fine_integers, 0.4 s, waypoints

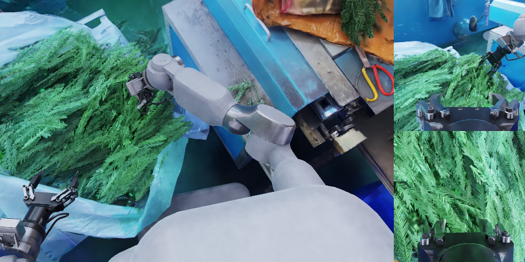R 595 130 -108, 24 41 -88, 88 29 38, 59. L 299 324 142, 78 -22 -58, -27 -96 0, 88. Camera 113 -4 1009, 25 -5 -97, -20 -98 0
59455,13049,-10787,-16912,-25042,-7604,5877,29908,32448,14190,26647,-3599,13655,8780

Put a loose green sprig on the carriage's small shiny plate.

59844,13078,-11555,-16908,-25156,-7559,5814,29908,32448,14190,26647,-3599,13656,8780
